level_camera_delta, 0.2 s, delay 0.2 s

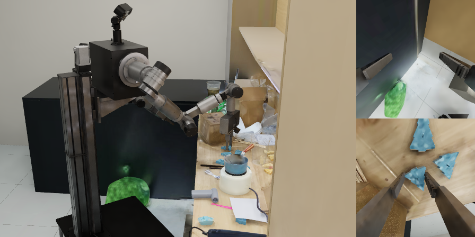R 258 828 1856, 0 100 1, -48 0 -88, 38. L -64 938 2506, 61 69 39, 54 0 -84, 92. Base. Head -39 39. Camera 852, 0 34 94, 100 0 0

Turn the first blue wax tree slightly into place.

R499510499500500500512 L500500500500500500501
